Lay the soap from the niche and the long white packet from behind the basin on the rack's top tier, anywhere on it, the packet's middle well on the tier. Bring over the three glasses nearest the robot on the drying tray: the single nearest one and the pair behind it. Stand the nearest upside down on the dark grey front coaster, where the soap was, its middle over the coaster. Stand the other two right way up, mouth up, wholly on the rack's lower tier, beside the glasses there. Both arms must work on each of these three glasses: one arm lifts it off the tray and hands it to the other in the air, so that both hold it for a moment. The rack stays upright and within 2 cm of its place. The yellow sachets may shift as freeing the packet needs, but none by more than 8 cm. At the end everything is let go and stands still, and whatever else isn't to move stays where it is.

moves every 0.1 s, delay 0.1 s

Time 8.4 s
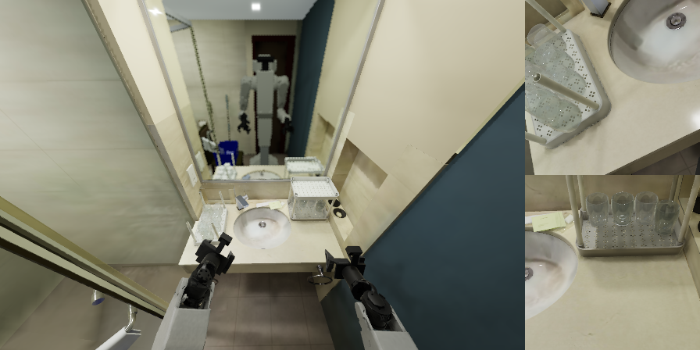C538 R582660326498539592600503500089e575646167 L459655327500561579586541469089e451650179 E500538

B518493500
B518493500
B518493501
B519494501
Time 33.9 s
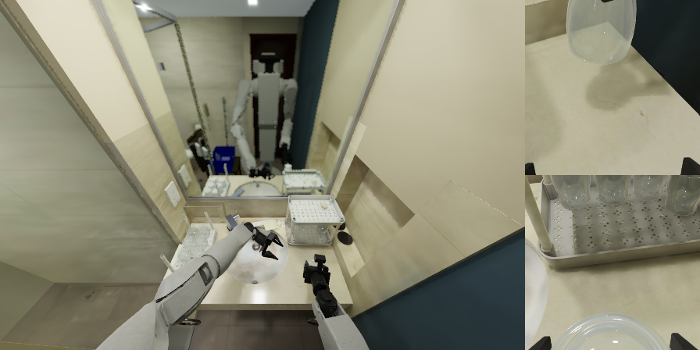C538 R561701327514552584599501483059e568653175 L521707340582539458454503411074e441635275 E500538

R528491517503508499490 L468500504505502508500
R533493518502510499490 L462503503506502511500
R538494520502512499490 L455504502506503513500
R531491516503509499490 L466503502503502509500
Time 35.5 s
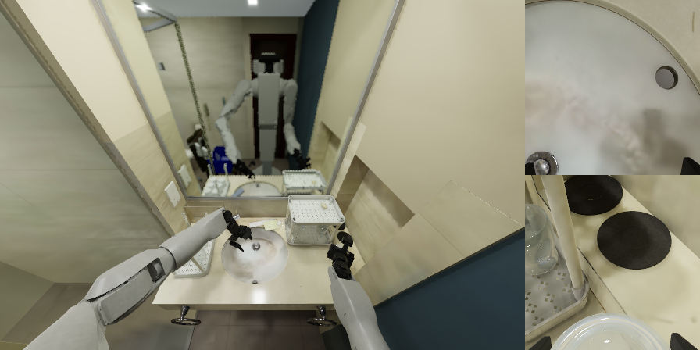C538 R607704346550552569581500441059e567658200 L473707350548583472444505417074e408621273 E500538

R513488510503504499490 L467501502504501509500
R506490504502502499490 L464502502505502511500
R505492502e509499502 L459502502505503512500e485494492
R505492502e510499501 L469501501503502509500e491497493
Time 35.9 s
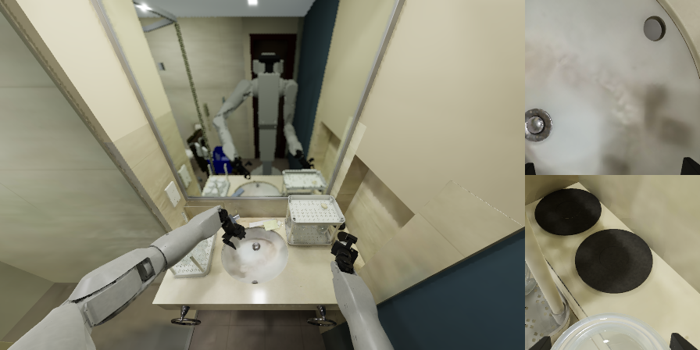C538 R609704348552551568580500440059e568659204 L461706354537590478442504419074e403618272 E500538

R506491503 L470502500503501508500
R510490502502502498490 L466504498504502511500
R507491502 L458504500505503513500
R502494502 L468502498503502509500
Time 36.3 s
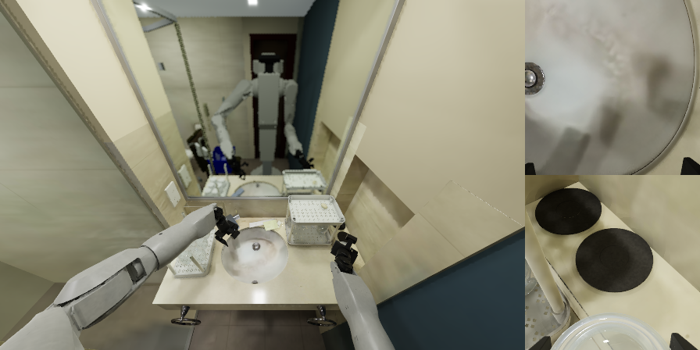C538 R610703348553551568579500439059e569659204 L450706356526595484440503420074e399615271 E500538

R500495502 L467501500503501508500
R500496501 L464502501504501509500
R500497500 L458502501505501511500
R500499500 L468503497502501508500
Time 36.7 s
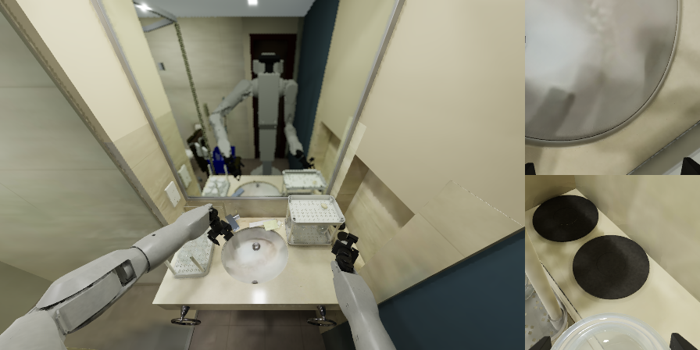C538 R611702348553550569579500439059e570659204 L440706358517598490439503421074e395613269 E500538

L467505493501501507500
L464507492502501507500
L458508491503501508500
L470506491501500506500
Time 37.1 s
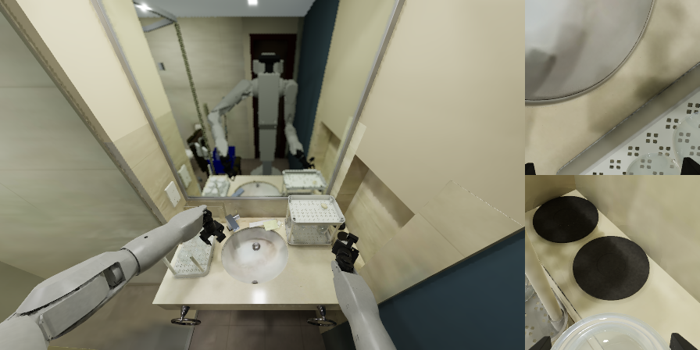C538 R611702348553550569579500439059e570659204 L428706359509599496438502421074e390611266 E500538

L467506489500500506500e491500487
Re505498500 L465507488501501506500e490500485
Re506498500 L464511484501501505500
L475511483499501504500
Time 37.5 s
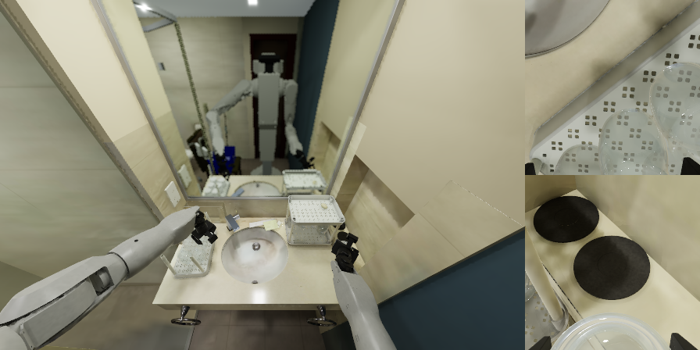C538 R611702349553550569579500439059e571659204 L416706359503600501439503421074e387609263 E500538

L475508482498500504500
L480505484
L483505484
L484506484
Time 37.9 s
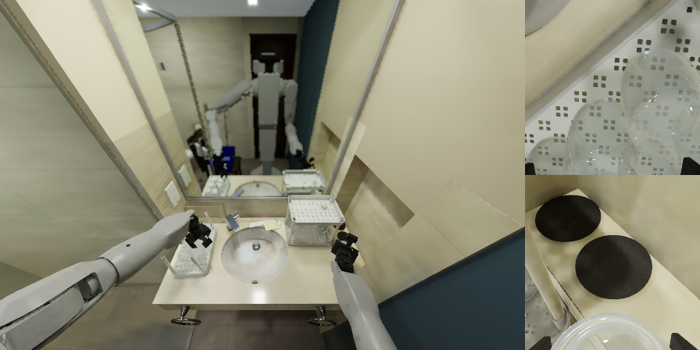C538 R610702349553550569579500439059e571658204 L409708355501600501439502421074e383608259 E500538

L486506486
L489505487
L490505488
L490505488
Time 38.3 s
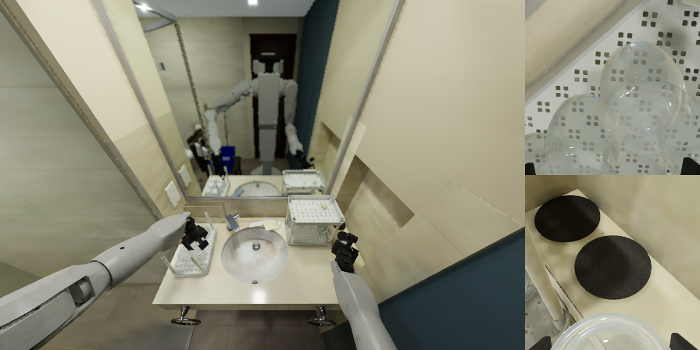C538 R611702349553550569579500439059e571658204 L406708353501600501439502421074e381607257 E500538

L489505487
L490505488
L493504490
L495504492
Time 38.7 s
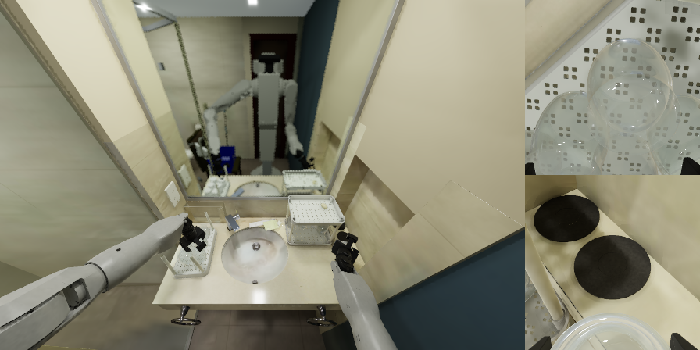C538 R611702348553550569579500439059e571658204 L404708351501600501439502421074e380607256 E500538

L496504493
L497504492
L497504493
L497503494
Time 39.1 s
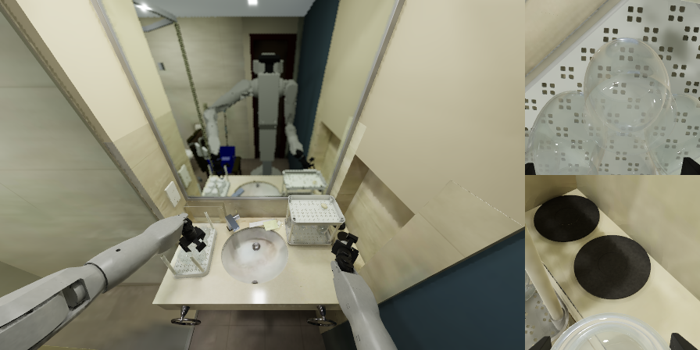C538 R611702348553550569579500439059e571658204 L403709351501600501439501421074e380607256 E500538

L498502496
L498500498
L499499498
hold
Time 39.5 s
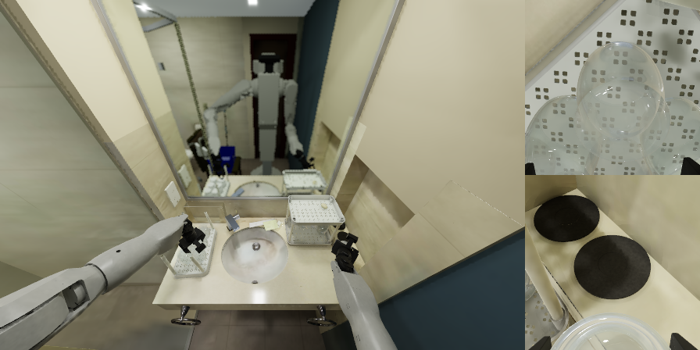C538 R611702348553550569579500439059e572658204 L403710350500600500439500421074e380607255 E500538

hold
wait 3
R511500511 L501508498
R521501521 L501517496
R520497520 L502516496
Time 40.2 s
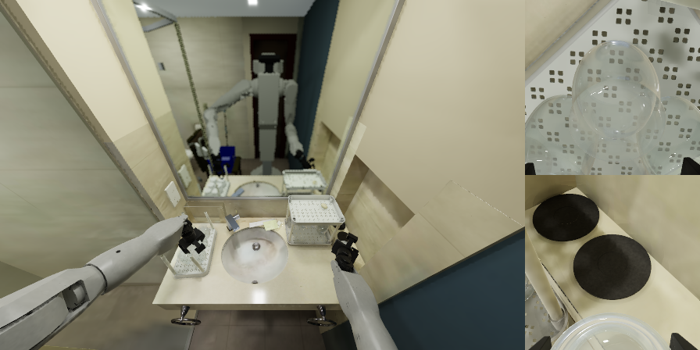C538 R613704351552551568579500439059e573658207 L401712349499600500439500421074e380608255 E500538

R523494522 L502517496
R522499525 L506517500
R523502528 L506518501
R526500528 L503518500
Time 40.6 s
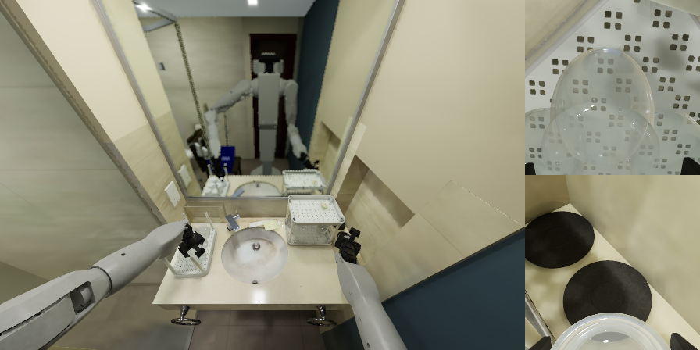C538 R621705359553551568579500439059e577658217 L401719348499600500439499421074e382610255 E500538

R522497529 L502511500
R517499529502500500490 L503503501
R513500526 L503499502500500499472
R511501522 L502499502500500500472
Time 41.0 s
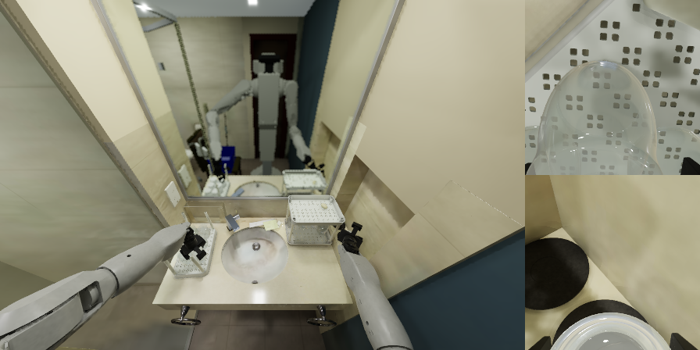C538 R628706368553550569579500439059e580657226 L401722347499600499439499421069e384612256 E500538

R508502515 L501498502500500500484
R504503509 L501498503500500500488
R500505505 L501498502500500500488
R498507502 L501499501500500500488
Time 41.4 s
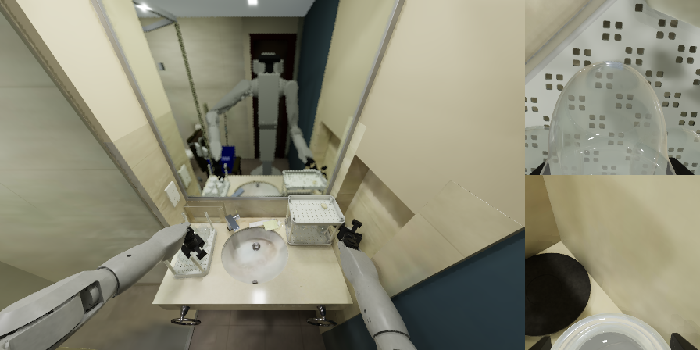C538 R631708373554549569579501438059e581655232 L402722347499600499439499421059e384612256 E500538

R498504502 L502486501
R498504501 L503473501501499500490
R497504500499499500514 L514468501
R497503500499499500512 L520467504
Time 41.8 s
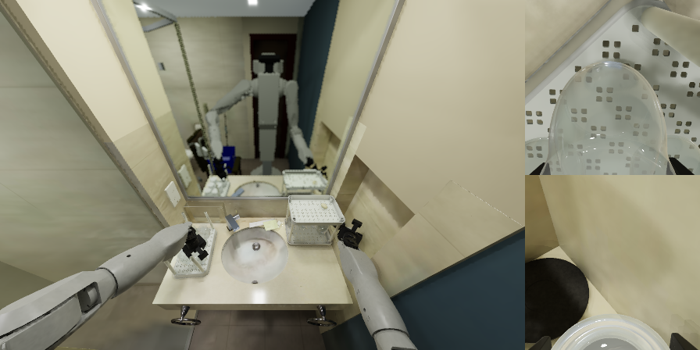C538 R632708374554548569578501438059e581655233 L406719345499600498438498422059e383611256 E500538

R497503499499499501510 L511478505
R498503499 L520486511
R499502499 L527489514
L533488518501501499490
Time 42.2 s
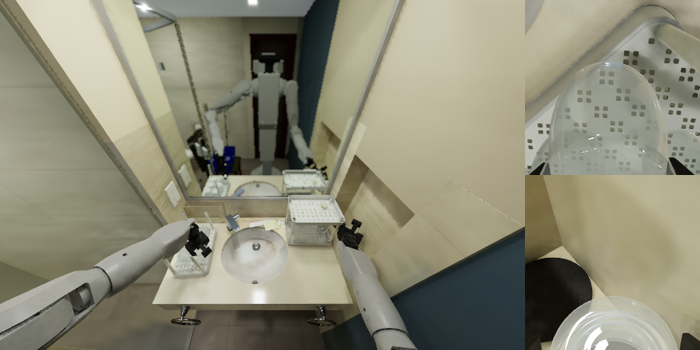C538 R631708374554548570579501438069e581655232 L410713346498600498439497421059e382610256 E500538

R496496489 L541487521501501497490e518510514
R493491479499500501500 L543487521501500497490e520511514
R491489476 L536490517
R492492474 L534492507500500496490
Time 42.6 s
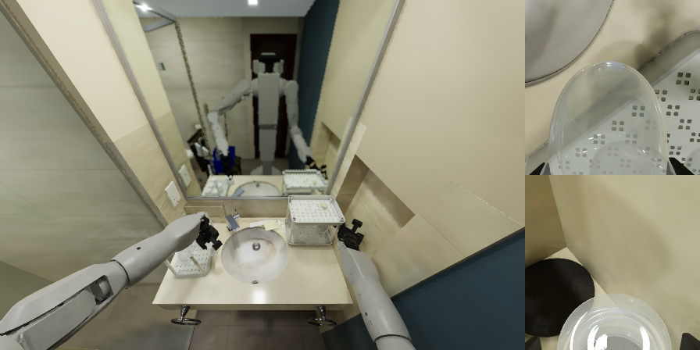C538 R630705371553547570579501439069e581656229 L425709353501600499439500421059e388613260 E500538

R490489476 L535489504499500493490
R489485477 L535487504499499492490
R483486479 L534485501499499490490
R476489479 L536485496499499487490
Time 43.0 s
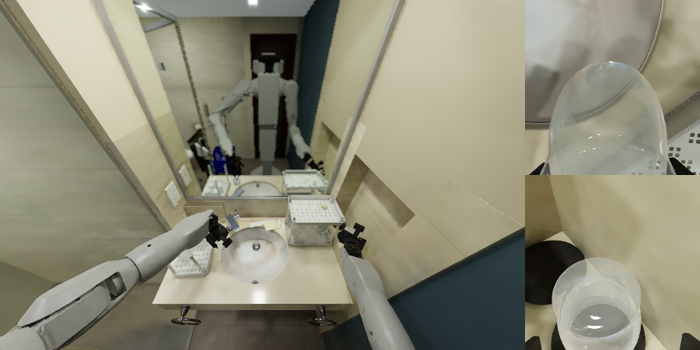C538 R625700361554548570579501439069e579658217 L441707354512599497440504420059e392616263 E500538

R471491479 L537486493498500486490
R468492479 L535488491498500487490
R467491479 L534489492498499488490
R467490479e478499477 L535489491498499487490e505510493
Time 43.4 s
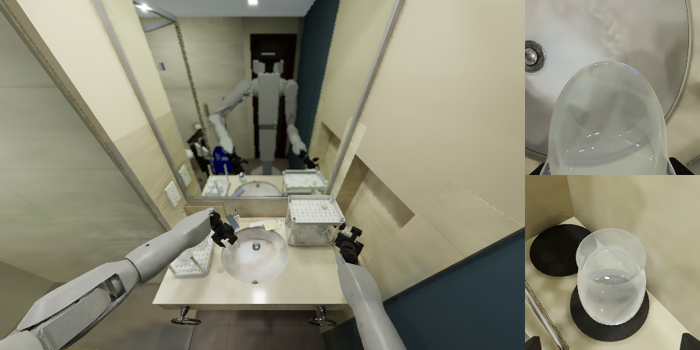C538 R614697353553548569579501438069e573658209 L453702351528596494443512419059e393617262 E500538

R477493485e484499485 L525491495499500491490e505508494
R485495488501499505521 L528490494499500490490
R489494488504497510521 L533491490498500488490
R493490486506497512513 L538486492498499486490
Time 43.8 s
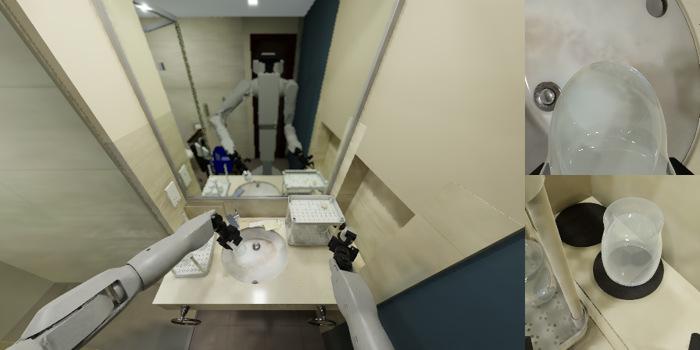C538 R606696349550550571580505440083e568658203 L462701348540591491445516418059e394620260 E500538

R493492483505498511500 L540485493499499486490
R490494483505498511500 L540485493499499486490
R487493485505497512500e502495477 L539486491498499486490
R488492485505497512500e504495477 L538486491498499486490
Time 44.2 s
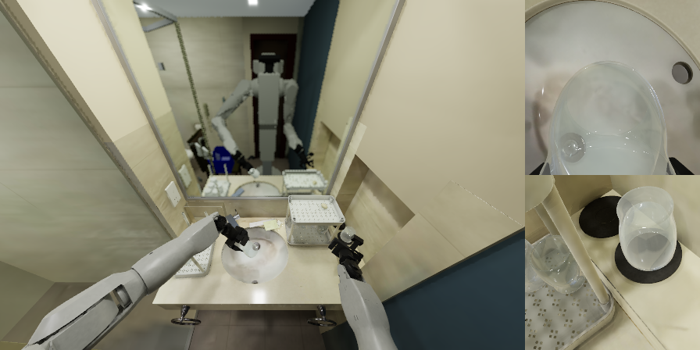C538 R602693344538552576580523444089e568658195 L476697344556582490451523416059e397624258 E500538

R490492484505497511500 L539485491498500485490
R491491485506497511500 L539485491498500485490
R491493484505498511500 L539485492498499485490e515515492
R489493484505498511500 L539485492498499485490e517516492
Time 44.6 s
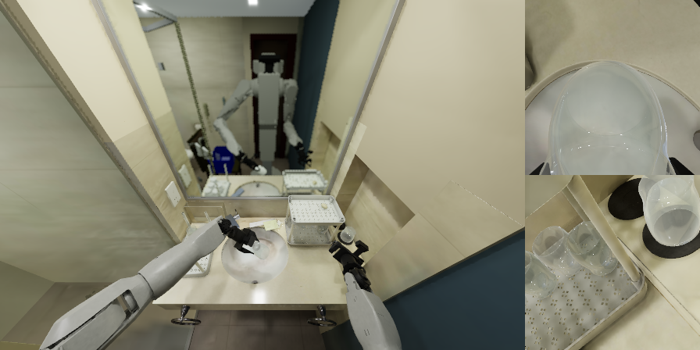C538 R598690338526551582577540451089e568656187 L490694341570570488457528414059e401628256 E500538

R487493485505497512500e505493478 L540485490498499485490
R489492485505497512500e508493478 L540487488498499486490
R491492484505497511500 L540486490498499486490
R492491485506497510500 L538484492498499485490
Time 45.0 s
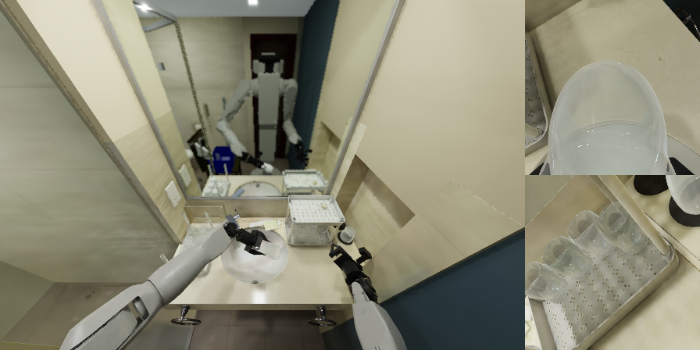C538 R592688332512548587570558458089e568654178 L507689336583554487465533412059e407634253 E500538

R491492485506497511500 L539484492498499485490
R489493484505497512500 L538484493498498485490
R489493484504498511500e505492481 L538484493498498485490
R489492485505498511500e508491481 L538484492498498485490
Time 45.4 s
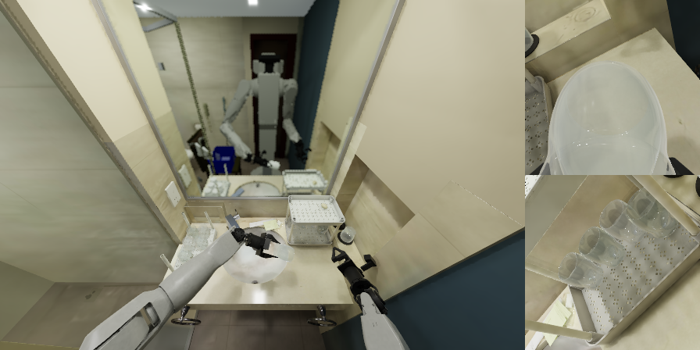C538 R588685327502542591561572465089e568652171 L521685333592537487473536411059e415640251 E500538

R489492485505497511500 L538484492498499485490e527515491
R490492485505497511500 L538483492498499485490e529515491
R490492485505497511500 L540483491497498484490
R490492485505497511500 L540485489497498485490
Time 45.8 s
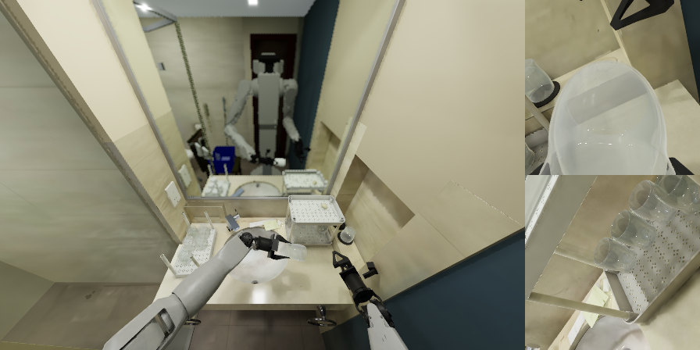C538 R583682322492534594550583474089e569649165 L535681330597519488481537409059e424645248 E500538

R489493485505497512500e505491484 L538484491497498485490
R489492485505497512500e507491484 L537484492498499485490
R490493485505497511500 L537483493498498485490
R490492486504497510500 L535484493498498486490
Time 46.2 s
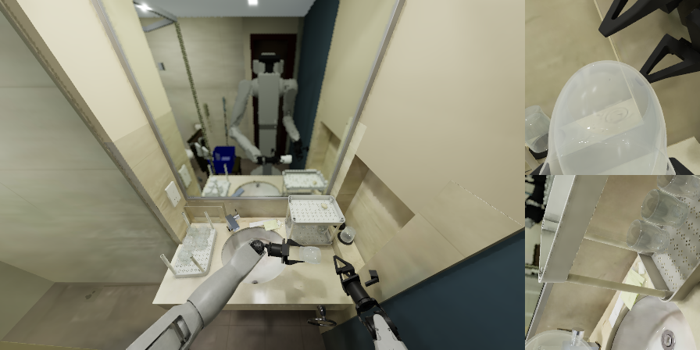C538 R579680316483524596536592483089e569646160 L549679325599501489489535407059e435649245 E500538

R494495490502498506500 L524485496499499490490
R492494489504497508500 L510490500499499495490e514503495
R489493487505497511500e505492489 L501492504e507501496
R490496486504497511500e505491488 L498494504
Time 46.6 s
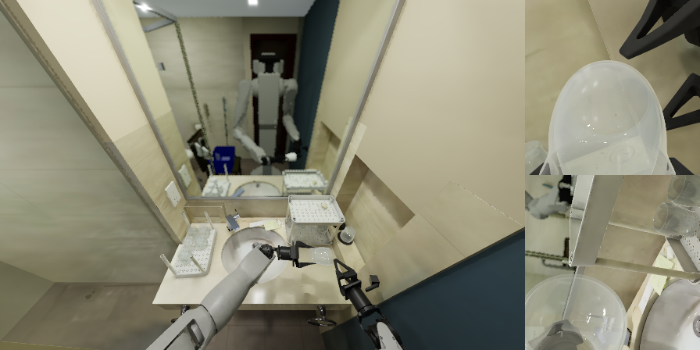C538 R576677313478517596527596489089e569645156 L556675323599492489493535407059e441651244 E500538

R491499487502498508500 L500496501
R493497490502498507500 L499496501
R493496493503498506500 L499496502
R493497494502498505500 L499496502
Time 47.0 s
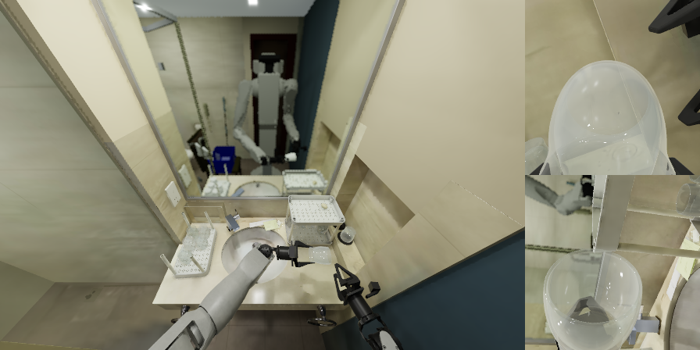C538 R573675309473509596515599495089e570642153 L555676324599492490493534406059e442652243 E500538

R494499493501499505500 L500496501
R494496493502499505500e506495495 L500496501
R493497494502498505500e507495495 L500496501
R495499496501498503500 L500497501
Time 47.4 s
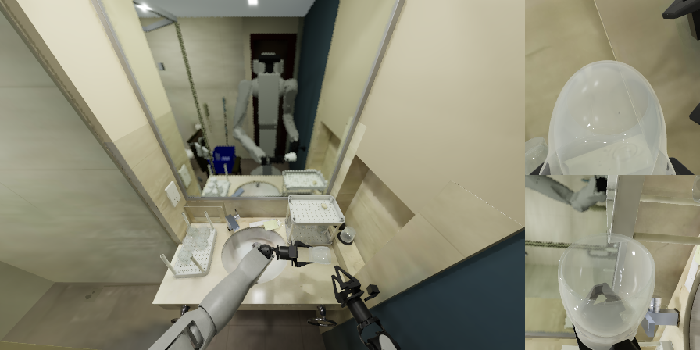C538 R570674307471505596509600498089e570642152 L555676324599492490493534406059e442652243 E500538

L500497501
L500498501
L500498501
L500498501
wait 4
R495498514
R491496528500499499500
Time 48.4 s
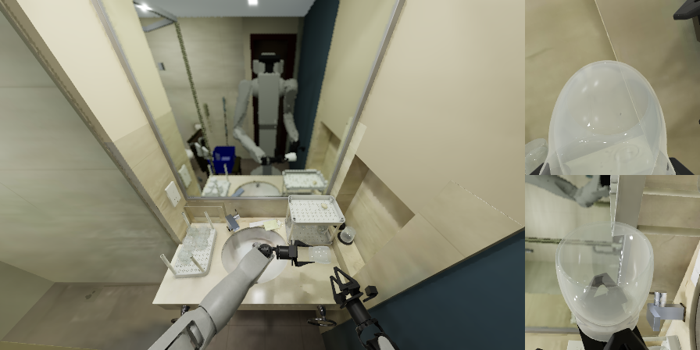C538 R570675306470504595507600498089e571642152 L555675324599492490494535406059e442652243 E500538

R491495530
R489491532
R489495531
R489500531
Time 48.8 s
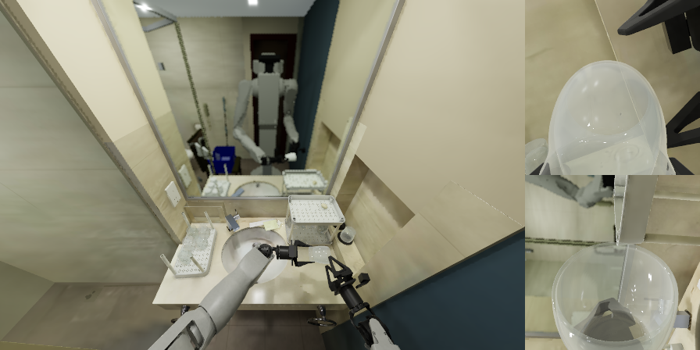C538 R567674317469504595508600499089e571647160 L555675324599492490494535406059e442652243 E500538

R489499530
R493496520
R496495509
R498497502501500500468
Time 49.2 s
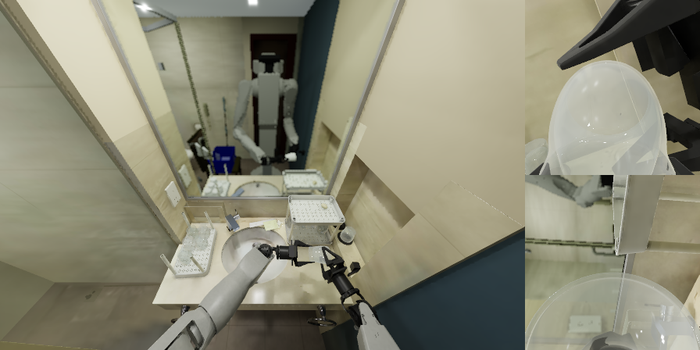C538 R564673326469503595508600499089e570650168 L555675324599492490494535406059e442652243 E500538

R498500499500500500468
R498500500500500500481
R498498500500500500488
R498498500500500500488
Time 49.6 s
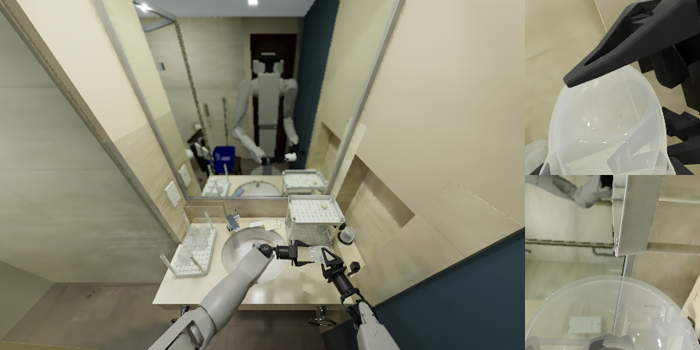C538 R564674326469503595508600499071e569651169 L555675324599491490494535406059e442652243 E500538

R498498500500500500488
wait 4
R499497501 L500499500500500500532
R499496501 L500499500500500500532
R501494501e508498499 L500499499500501500524
R503491501503501501490e509498500 L499501498500501500505e504501496
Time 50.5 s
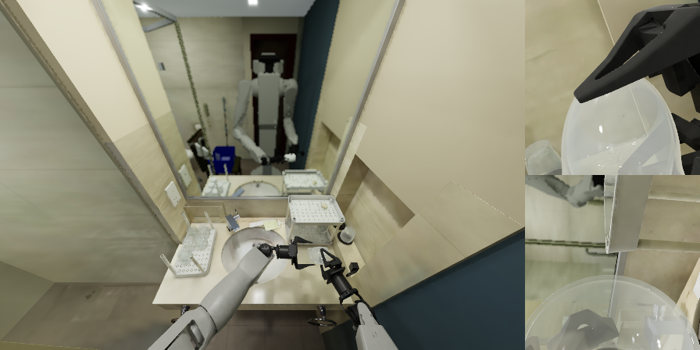C538 R563676325469506595509600496071e570650168 L555674325599491491495535406090e442652243 E500538

R516491501 L484505498e496501492
R532490501502500499490 L471507498499500501500
R532493501 L473508498
R523499505501501494490 L466513504501501508486
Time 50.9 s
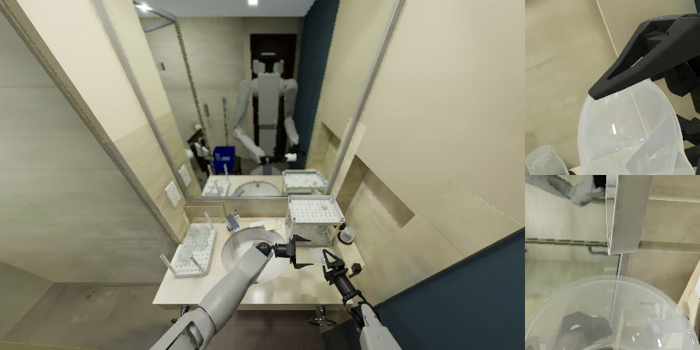C538 R570676325469506595510599497071e573650168 L550674325599490490494535407090e440651243 E500538

R511503508501500492490 L466511509503502512486
R508504510501500490490 L463509512503502514493
R508498508502500494490 L474504510503501509500
R509498509502501493490 L473505510503502509500e487493504
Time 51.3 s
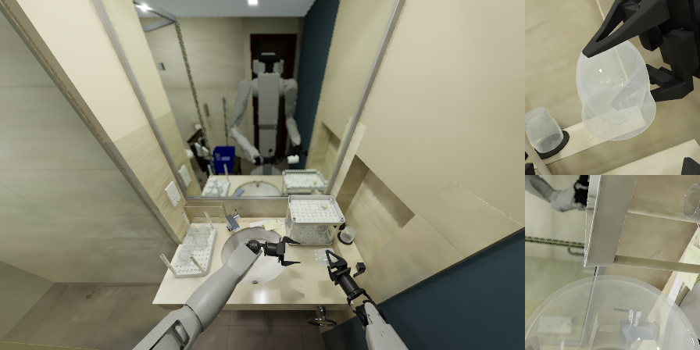C538 R571680326469511594520598495071e577650169 L539678328599503489488536407075e432649243 E500538

R508503511501501490490 L469510508502503512500e485492505
R508506513501501488490 L466511508502503514500
R506506514501500488490 L465510508503503514500
R508505514501500488490 L459511512503502514500
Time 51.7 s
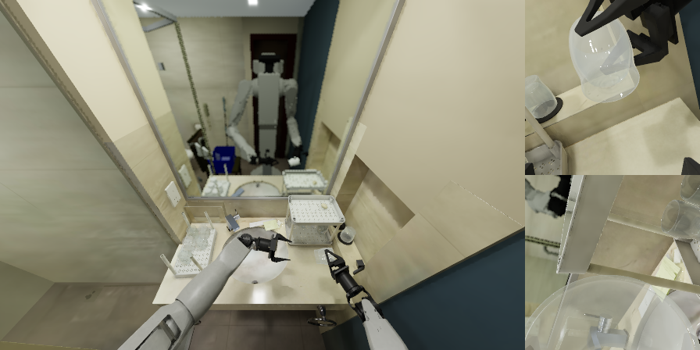C538 R573685329472517594537593494071e581651173 L528682331597521485478537409075e425646246 E500538

R509506514501500488490 L458509514503502514500
R510505514501500488490 L461509512503503514500
R509505514501501488490 L461509512503502514500
R508504514501501488490e504502512 L462510512502502514500
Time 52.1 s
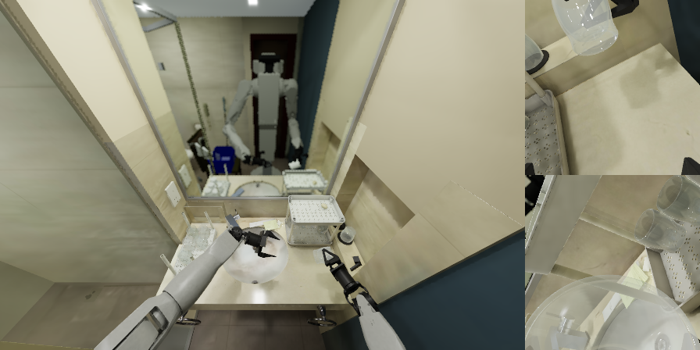C538 R575691333474523594550586493071e584652176 L515685336592536485471536411075e418642250 E500538

R506499510502500493490 L473507507501502509500
R506500510502500493490 L473506507501502509500
R507503512502501491490 L467510509502502512500
R508506514501501488490 L461512510502502514500
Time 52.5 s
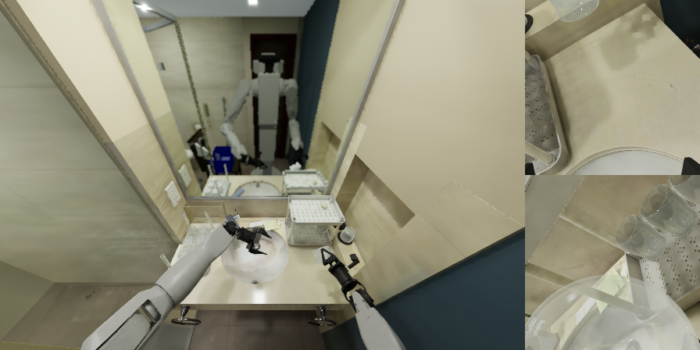C538 R576695335477527594561579493071e585653179 L504688339586549483464534413075e413638252 E500538

R507499512501501493490 L471506509501501509500e493493503
R508498512501500493490 L470506509501501510500e494494503
R508502512501500490490 L468509509502501512500
R509506514501500487490 L463511509502502514500
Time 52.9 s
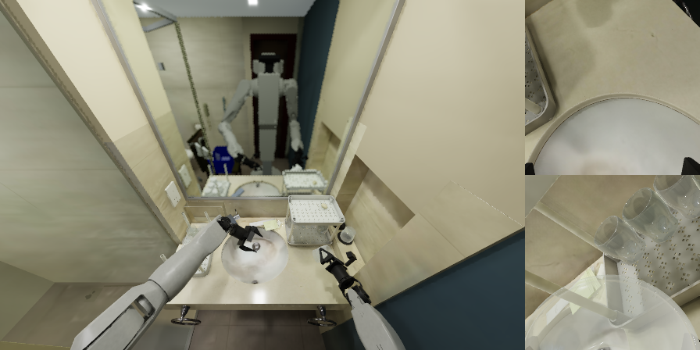C538 R578700338482532593573568491071e587653183 L491692344576563484456531415075e409635255 E500538

R507499511502501493490 L475505506501501509500
R507499512502501493490 L471505509501501509500
R508502513502501490490 L465509509501502512500
R509506515501500487490 L459509512502502514500
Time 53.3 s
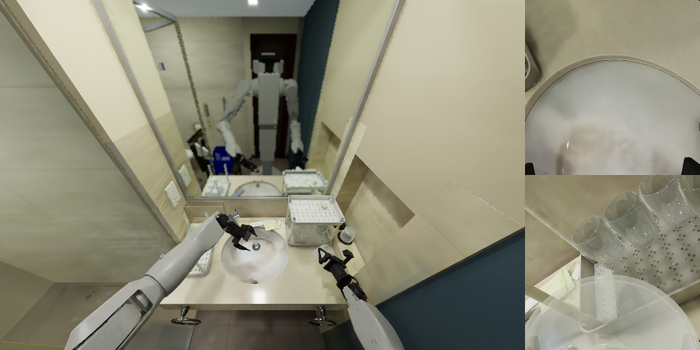C538 R579704341485534593580559491071e588654186 L483694346568572483451527417075e408633257 E500538

R510505515501500487490 L459507513502502514500
R511504516501501488490 L459507513502502514500
R510504516501501488490 L459508512502502514500
R509505516501501488490 L459508511502502514500
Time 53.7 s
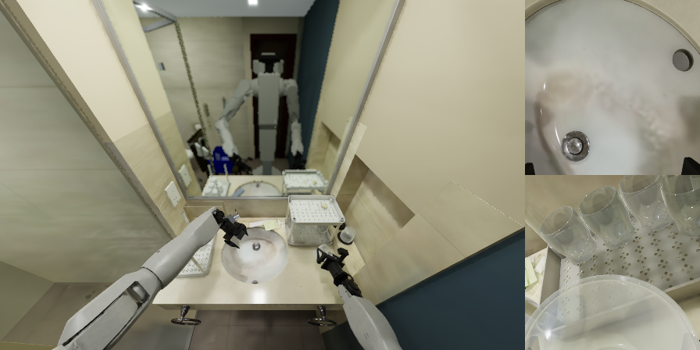C538 R581711345492538592590542490071e590655192 L468698352551585485444520420075e405628261 E500538

R509505516501501487490 L458508511502502514500
R511505516501501487490 L459508511502502514500
R510504516501501488490 L460507511502502513500
R511504517501501488490 L460507511502502513500
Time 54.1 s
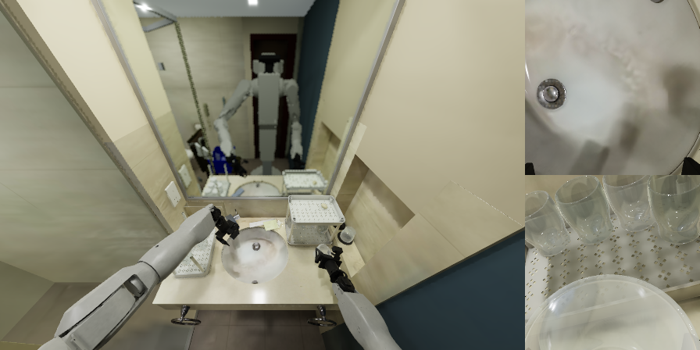C538 R582717348499541591596525490071e591655197 L453702356534593487439512422075e403625263 E500538

R510504517502501488490 L459507511502502514500
R510504516502500487490 L459506509502502513500
R511504516501501487490 L459505508502502511500e497496500
R511504516501501488490e496500518 L458505507502501510500e496497499
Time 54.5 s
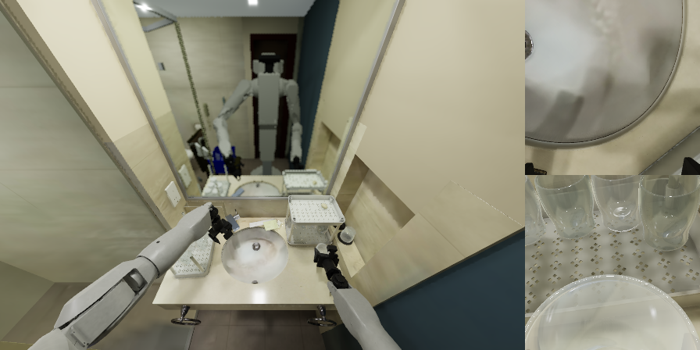C538 R583722352506541591599507490071e591656203 L439705361517598490434504425075e402623265 E500538

R509498513502501493490 L458506501502500508500
R507493509 L459506496502500506500
R504490507 L455505494501500506500
R504491506 L467503495500500505500
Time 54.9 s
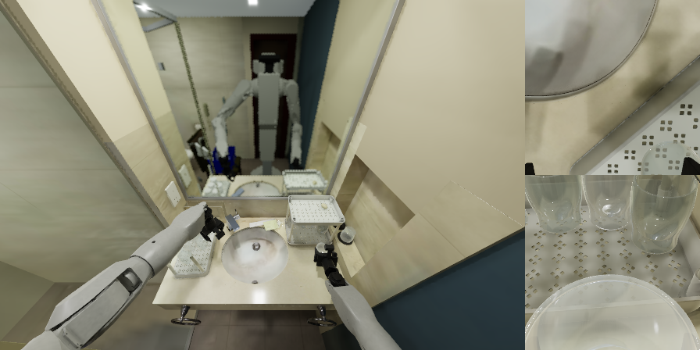C538 R585724354508541591600500491071e590656206 L427706363510599494434502425075e400621265 E500538

R505491506 L469504493500500504500
R504492505 L466505491500500503500
R503494503 L458506488500500504500
R501496501 L468506489499500503500
